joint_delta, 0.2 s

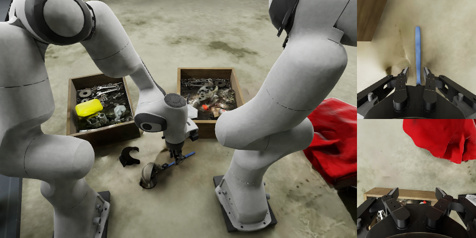R joints -12 -15 -25 -132 -7 117 17, 371 -578 322, 0 0 -100, -100 8 0, 85. L joints -14 19 -41 -153 49 161 -78, 170 -63 28, 2 1 -100, -93 -37 -3, 35. Camera -356 -4 794, 70 -10 -71, -14 -99 0

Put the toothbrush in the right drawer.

L484537525520525509493501
